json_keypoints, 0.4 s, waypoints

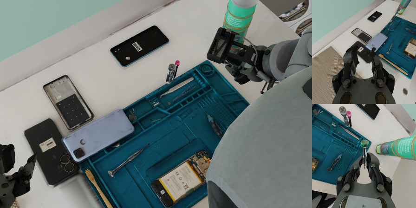R 339 -202 131, 65 9 -76, 46 -84 30, 11. L 399 302 159, 57 -70 -42, -77 -63 1, 34. Camera 29 236 858, 39 -28 -88, -58 -82 0
{"right": {"points": [261.3, -211.8, 222.1, 332.0, -188.6, 126.7, 346.3, -214.4, 136.0]}, "left": {"points": [330.0, 386.4, 209.0, 378.0, 284.9, 158.8, 419.5, 318.9, 158.3]}}

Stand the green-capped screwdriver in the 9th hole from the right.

{"right": {"points": [264.9, -148.5, 182.3, 366.5, -108.3, 131.8, 373.8, -126.5, 135.8]}, "left": {"points": [330.1, 386.3, 208.9, 377.8, 284.6, 158.7, 419.6, 318.9, 158.2]}}
